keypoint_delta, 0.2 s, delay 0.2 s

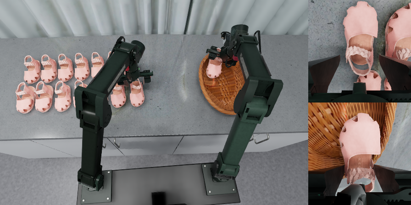R 312 720 563, -9 89 44, -97 -19 18, 59. L -86 749 436, 3 100 3, -100 3 -8, 73. Camera 823, 0 91 41, 100 0 0

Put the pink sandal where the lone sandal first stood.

R444470483497506476518503502 L512470464523497576529484528
